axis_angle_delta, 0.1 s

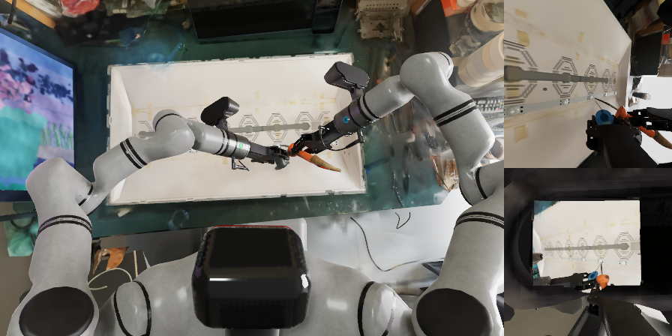R 278 -121 134, -26 50 -82, -4 -86 -51, 32. L 268 -63 88, -6 -67 -74, 11 -74 66, 44. Camera 149 0 850, 12 1 -99, 0 -100 -1

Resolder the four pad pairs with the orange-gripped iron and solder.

right position: 0.0 -0.2 -0.4; rotation: -0.02 0.74 -0.68 0.1; gripper: 0.0
left position: 0.2 -0.1 -0.5; rotation: 0.78 -0.31 -0.54 0.2; gripper: 0.0
